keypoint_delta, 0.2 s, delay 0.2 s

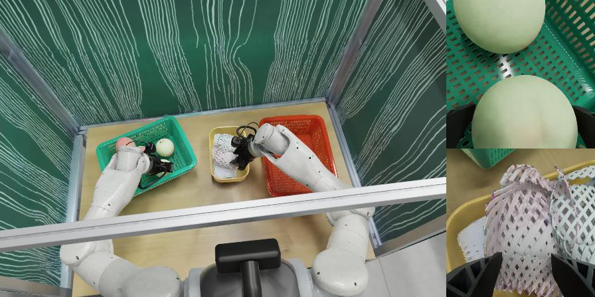R 20 1131 548, -50 85 15, 29 0 96, 41. L -272 1185 534, 26 91 33, 96 -20 -21, 78. Camera 1231, -2 89 46, 100 2 0

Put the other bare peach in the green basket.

R502492500498500496501500505 L498490499504499499496501501
